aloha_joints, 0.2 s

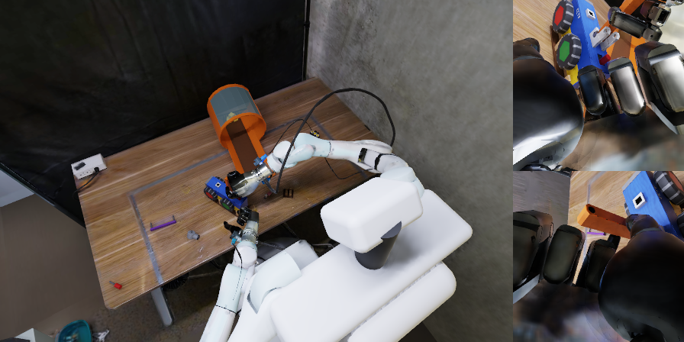R joints -13 -42 -55 -120 -115 45 -16, 476 108 180, 60 28 -75, 41 -91 -2, 16, tips 37 -144 241, 38 -168 240, 32 -137 143, 51 -142 133, 63 -143 118. L joints 99 56 4 -156 151 -35 -9, 363 159 142, 90 31 -30, 28 -95 -14, 61, tips -48 131 237, -49 203 237, -17 148 143, 1 156 132, 19 160 122. Camera -127 333 1249, 48 -28 -83, -50 -86 0
[1.735, 0.972, 0.072, -2.718, 2.630, -0.613, -0.157, 0.65, -0.048, 0.131, 0.237, -0.049, 0.203, 0.237, -0.017, 0.148, 0.143, 0.001, 0.156, 0.132, 0.019, 0.160, 0.122, -0.231, -0.731, -0.961, -2.097, -2.016, 0.789, -0.284, 0.17, 0.037, -0.144, 0.241, 0.038, -0.168, 0.240, 0.032, -0.137, 0.143, 0.051, -0.142, 0.133, 0.063, -0.143, 0.118]

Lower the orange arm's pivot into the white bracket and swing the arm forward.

[1.735, 0.972, 0.072, -2.718, 2.630, -0.613, -0.157, 0.67, -0.048, 0.132, 0.237, -0.049, 0.203, 0.237, -0.017, 0.148, 0.143, 0.001, 0.156, 0.132, 0.019, 0.160, 0.122, -0.202, -0.699, -0.963, -2.053, -1.994, 0.825, -0.290, 0.00, 0.037, -0.144, 0.241, 0.038, -0.168, 0.240, 0.032, -0.137, 0.143, 0.051, -0.142, 0.133, 0.063, -0.143, 0.118]
